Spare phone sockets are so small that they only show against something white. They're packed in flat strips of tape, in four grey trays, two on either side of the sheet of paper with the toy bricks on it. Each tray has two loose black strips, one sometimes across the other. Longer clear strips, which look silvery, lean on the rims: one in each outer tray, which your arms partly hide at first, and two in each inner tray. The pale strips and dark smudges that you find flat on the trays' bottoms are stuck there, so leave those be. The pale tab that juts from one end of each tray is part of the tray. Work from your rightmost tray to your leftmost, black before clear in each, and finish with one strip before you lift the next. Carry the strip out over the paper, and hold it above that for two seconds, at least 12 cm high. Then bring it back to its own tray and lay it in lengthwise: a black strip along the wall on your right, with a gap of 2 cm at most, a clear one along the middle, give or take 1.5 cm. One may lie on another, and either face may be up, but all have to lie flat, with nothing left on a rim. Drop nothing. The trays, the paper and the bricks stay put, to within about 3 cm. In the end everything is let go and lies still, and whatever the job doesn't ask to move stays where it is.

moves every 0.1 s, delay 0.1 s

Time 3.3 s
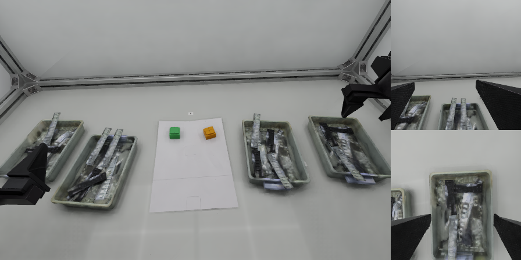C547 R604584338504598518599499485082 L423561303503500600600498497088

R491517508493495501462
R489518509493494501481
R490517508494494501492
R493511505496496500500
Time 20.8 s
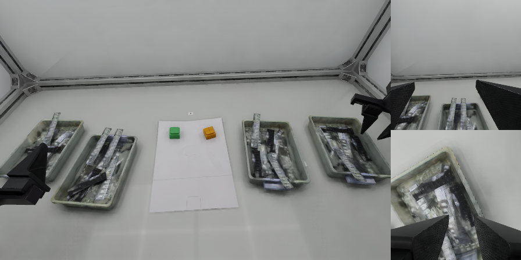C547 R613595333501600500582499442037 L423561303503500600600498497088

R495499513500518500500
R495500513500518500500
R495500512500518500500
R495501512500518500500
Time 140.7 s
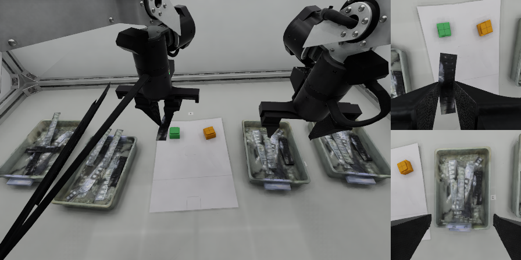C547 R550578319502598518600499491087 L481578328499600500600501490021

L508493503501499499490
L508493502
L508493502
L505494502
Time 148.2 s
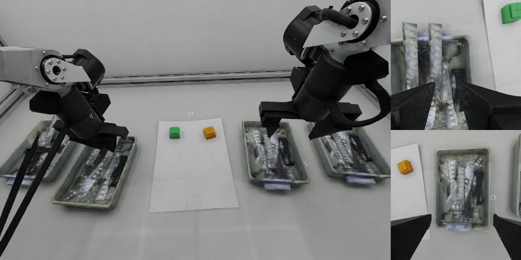C547 R550578319502598518600499491087 L441596325502599514599500484035

L496499510504502500500
L495499510504501499500
L496500508503501499500
L497500507
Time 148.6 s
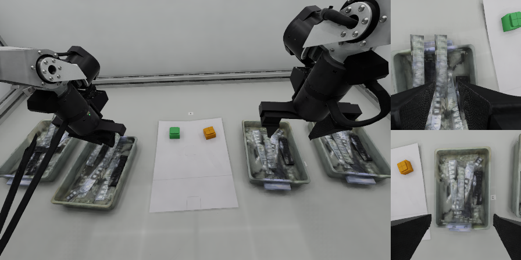C547 R550578319502598518600499491087 L440595328503598519598500482035

L497501507502501500500
L497500507503502500500
L498499507503501500500
L499499503
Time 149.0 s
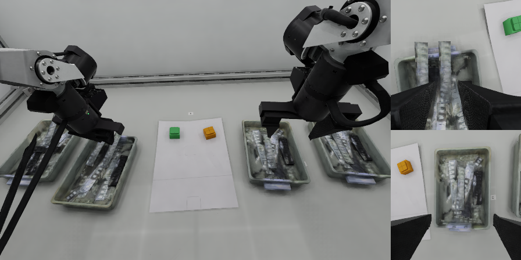C547 R550578319502598518600499491087 L439596331504597522598501480035

hold
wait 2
L500507501
L500514502
L500517500
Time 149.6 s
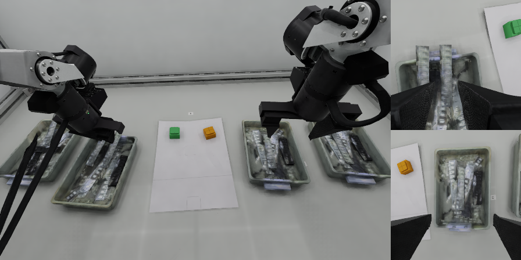C547 R550578319502598518600499491087 L439597332504597524598501480035

L500515499
L500511500
L500510501
L500509500
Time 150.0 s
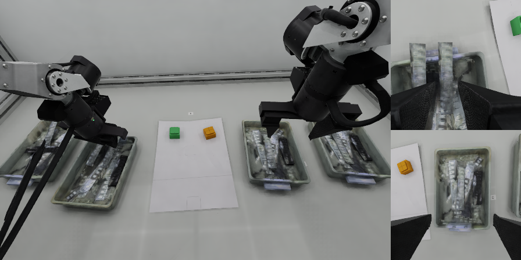C547 R550578319502598518600499491087 L439602332504597523598501480035

L500509500
L500508500
L500507500
L500505500
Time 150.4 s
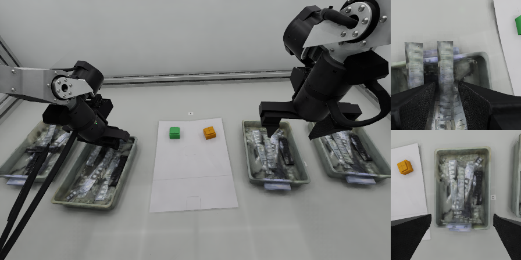C547 R550578319502598518600499491087 L439605333504597523598501480035

L500502500
hold
L500500500500500500475
L500501499499500500475
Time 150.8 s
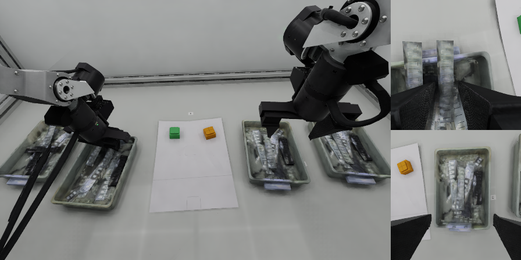C547 R550578319502598518600499491087 L439605333504597523598501480030

L500500500499500500485
L500501499500499500492
L500501500500500500492
L500500499500500500492
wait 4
L500491499
L500482499
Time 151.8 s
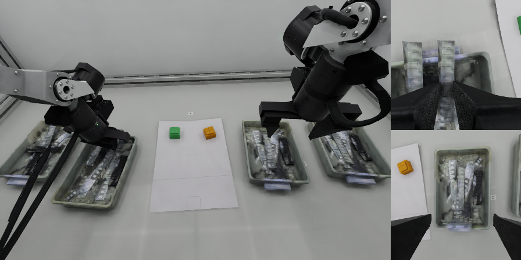C547 R550578319502598518600499491087 L439605333504597523598501480019

L507468500498499500490
L515455504499498500490
L526461505499499500490
L531472504499499500490
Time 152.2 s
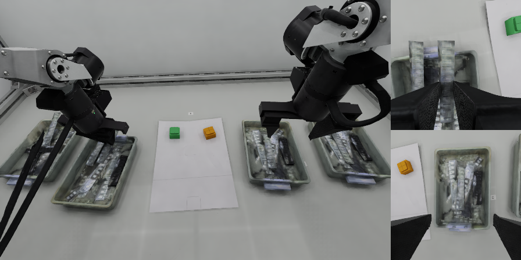C547 R550578319502598518600499491087 L442595331503598518598500482019

L533481502498499501490
L532485501497499501490
L532485500497499501490
L532484501498498501490
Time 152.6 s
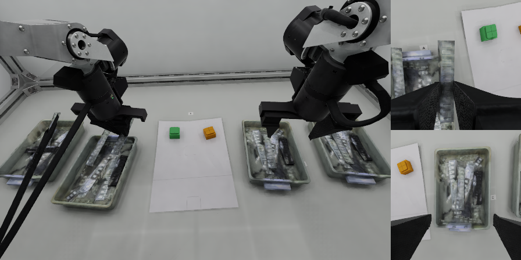C547 R550578319502598518600499491087 L454588331502599513599500485019

L533484501498498500490
L533484501497499500490
L532483501497499500490
L533483501498498500490
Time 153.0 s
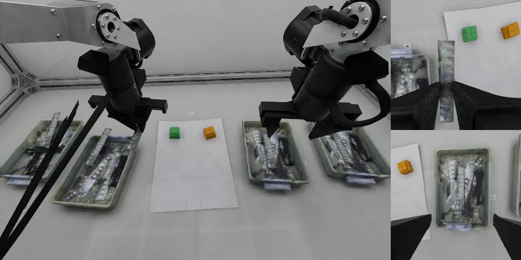C547 R550578319502598518600499491087 L465584330500600507599501488019

L532484501498498500490
L528486501
L523488501499500499490
L514491501
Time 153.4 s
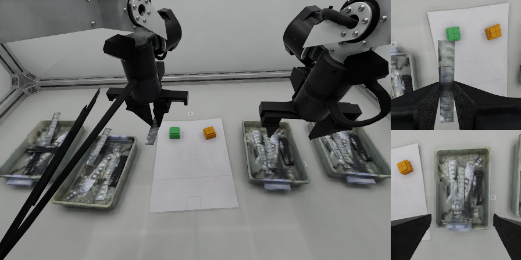C547 R550578319502598518600499491087 L476579329499600503599501490019

L511493501500499499490
L511494500
L513494500499500500490
L511494500
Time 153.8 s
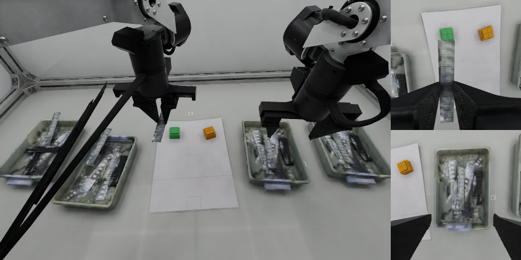C547 R550578319502598518600499491087 L479577329499600502600501491019

L510494500
L510494499500499499490
L510495499
L508496500
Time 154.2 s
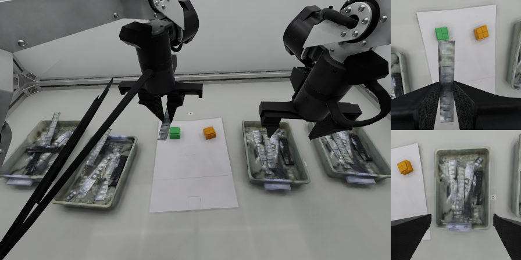C547 R550578319502598518600499491087 L483576329499600501600501492019

L505497500
L503497500
L502498500
L502498500
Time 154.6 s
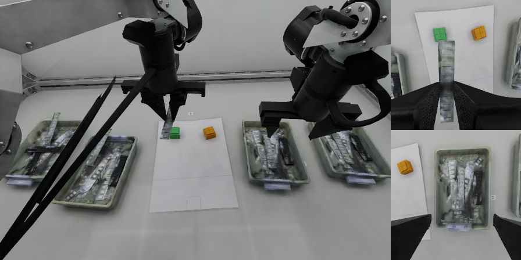C547 R550578319502598518600499491087 L484575329499600501600501492019

L502499500
L502499499
hold
hold
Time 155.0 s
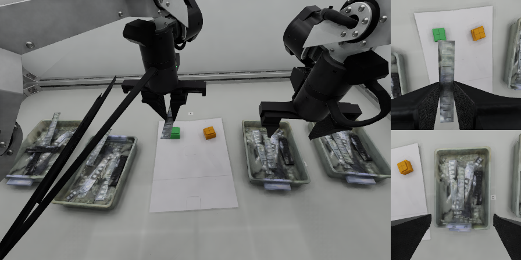C547 R550578319502598518600499491087 L484575329499600501600501492019

hold
hold
hold
hold
hold
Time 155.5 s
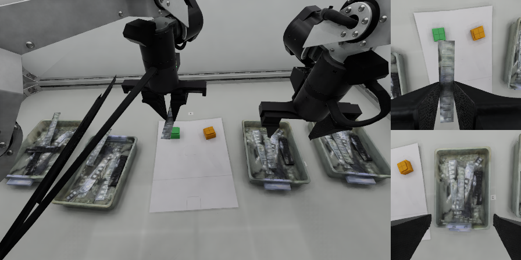C547 R550578319502598518600499491087 L484575329500600501600501492019

hold
hold
hold
hold
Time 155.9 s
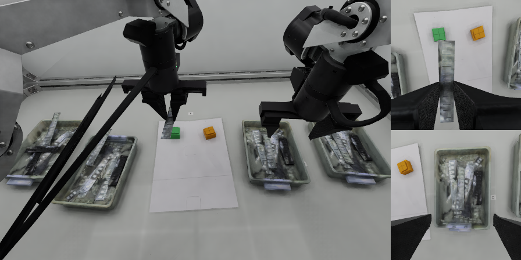C547 R550578319502598518600499491087 L484575329500600501600501492019

hold
hold
hold
hold
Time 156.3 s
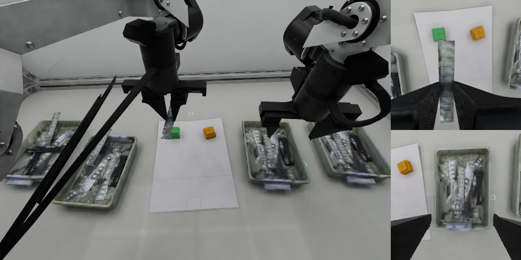C547 R550578319502598518600499491087 L484575329500600501600501492019

hold
hold
hold
hold
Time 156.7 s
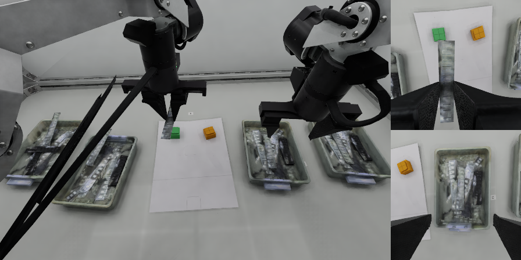C547 R550578319502598518600499491087 L484575329500600501600501492019

hold
hold
hold
hold
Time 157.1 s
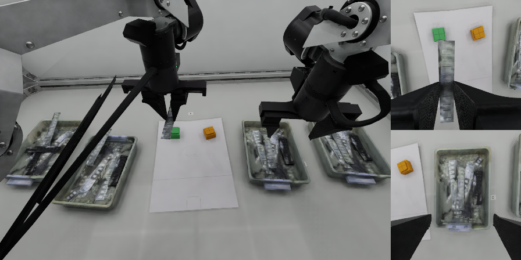C547 R550578319502598518600499491087 L484575329500600501600501492019

L487506497
L474511494
L464515491
L461517491
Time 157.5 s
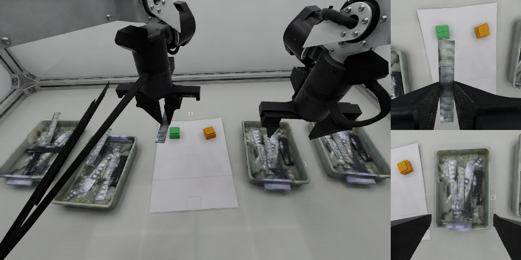C547 R550578319502598518600499491087 L479577328500600502600500491019

L462519489498499502490
L463518489
L463517490
L463516491
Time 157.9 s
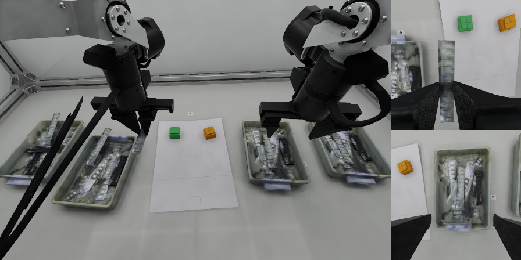C547 R550578319502598518600499491087 L466583324499600501600501492019

L463516490
L463516490
L464516490
L464516490
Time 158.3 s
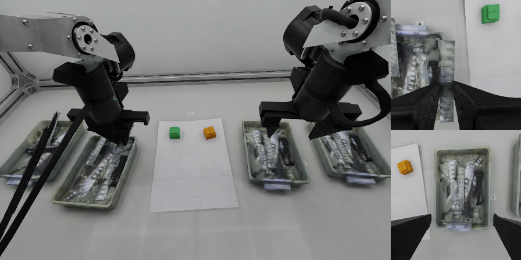C547 R550578319502598518600499491087 L452588321499600501600501492019

L464517490
L464517490
L472522492
L482524494
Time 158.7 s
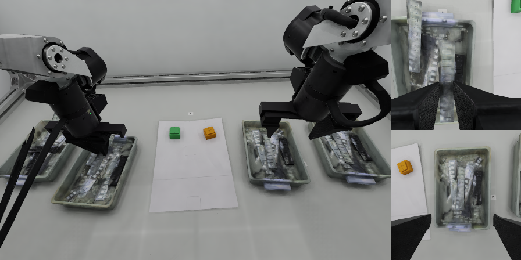C547 R550578319502598518600499491087 L440594318499600501600501493019

L488522495
L492519496
L495517498
L498515498
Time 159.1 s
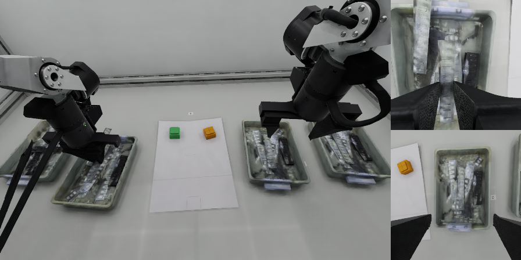C547 R550578319502598518600499491087 L436600317499600501600501493019

L498512499
L498511499
L498510499
L498510499
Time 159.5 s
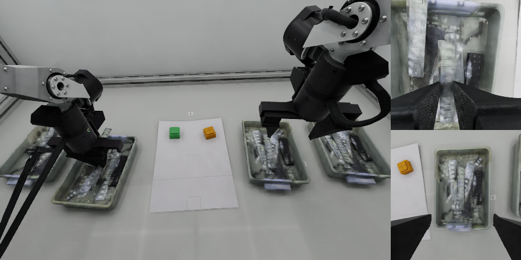C547 R550578319502598518600499491087 L436604317499600501600501493019

L498509499
L498507499
L498505499
L498504499499500500514
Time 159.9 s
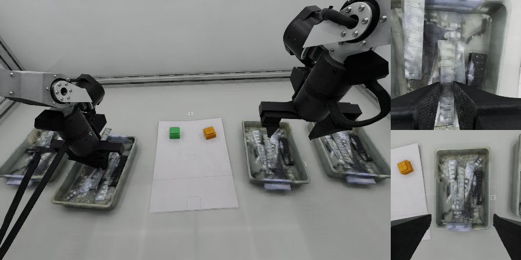C547 R550578319502598518600499491087 L436607317499600501600501493019

L498503499499500500511
L498502500500500500507
L498501500
L498501500
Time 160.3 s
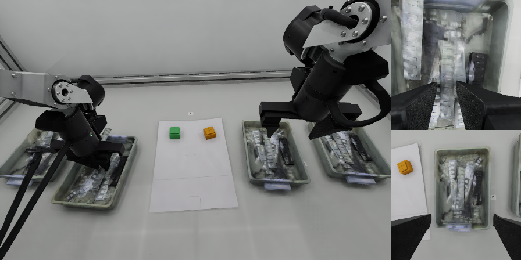C547 R550578319502598518600499491087 L436607317499600500600501493029

L498501500
hold
hold
hold
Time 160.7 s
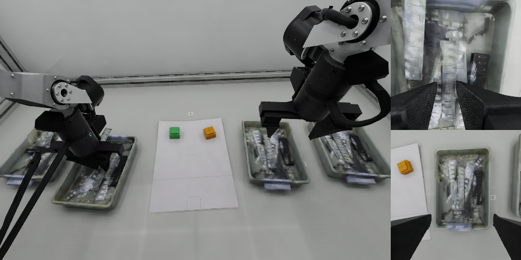C547 R550578319502598518600499491087 L435607317499600501600501493029

hold
L500490500
L500481500
L497470507505504499507
L495462515511508498507
L491473521511508497500
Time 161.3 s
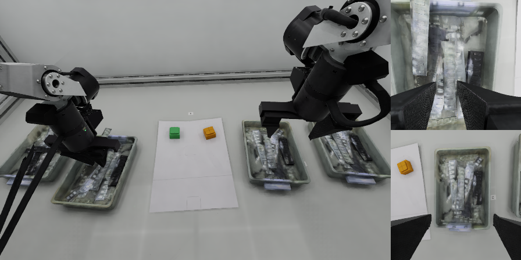C547 R550578319502598518600499491087 L435601318499600504599501488033

L491488522509506498500
L491498520507504499500
L496500511503503499500
L496500510503502499500
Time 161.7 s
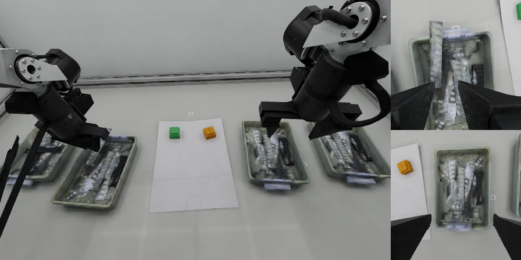C547 R550578319502598518600499491087 L431595325502599515598501480035

L496500511504503499500
L495500511504503499500
L496500508502502499500
L497500508502501499500
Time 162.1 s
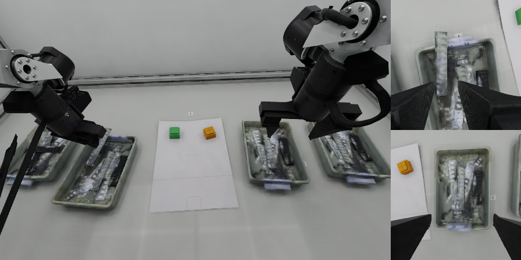C547 R550578319502598518600499491087 L429595328504598519597501476035

L498499509503502499500
L497499509503502499500
L497499507
L499500504
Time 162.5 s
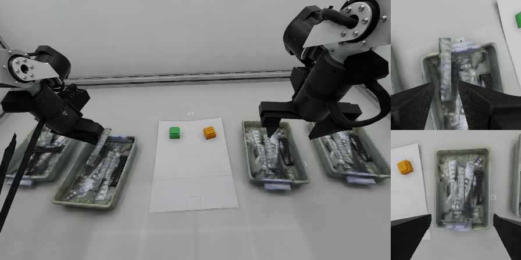C547 R550578319502598518600499491087 L428595331505597522597501474035

L501499503
L501500502
hold
hold
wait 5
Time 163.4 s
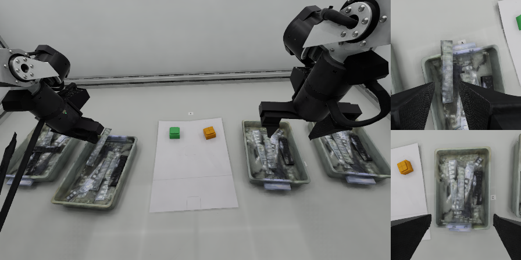C547 R550578319502598518600499491087 L428595332506597522597500474035

L502508502
L503514504
L503516503
L503515500
L502512500
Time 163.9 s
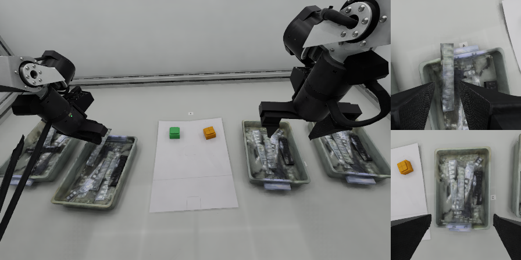C547 R550578319502598518600499491087 L428600334506597523596501473035

L501511499
L502509499
L502509499
L501509500
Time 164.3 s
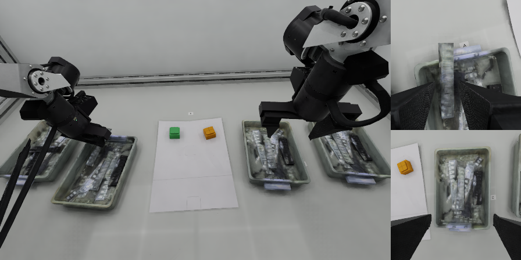C547 R550578319502598518600499491087 L429603335506597523596501473035

L500507499
L500505498
L500503498
L500503498
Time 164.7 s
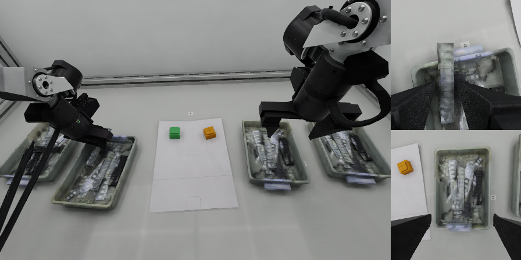C547 R550578319502598518600499491087 L429605335506597523596500473035

L501502498
L500502498499499501474
L500501498499499501474
L500501498499499500485
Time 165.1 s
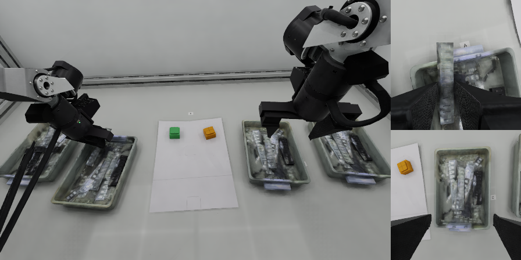C547 R550578319502598518600499491087 L429605335506597523596501474022

L500501499500499500492
L500501499500499500492
L500501498500500500492
hold
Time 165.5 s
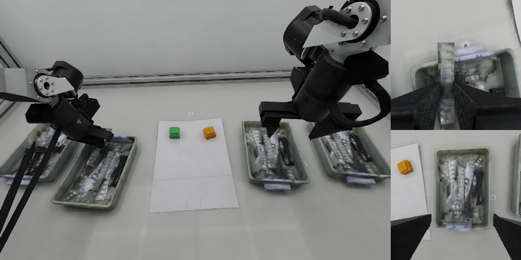C547 R550578319502598518600499491087 L429605335506597523597501474019

hold
hold
hold
L500491500
L500481500
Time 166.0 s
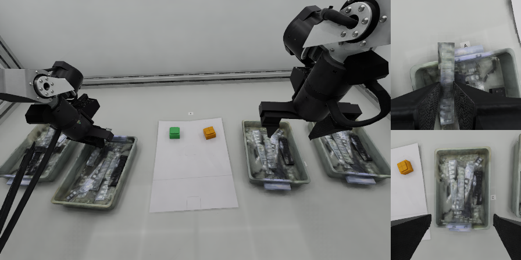C547 R550578319502598518600499491087 L429605335506597523597500474019

L509467500499499501490
L517454504499498501490
L527461505499498500490
L530474505500497500490
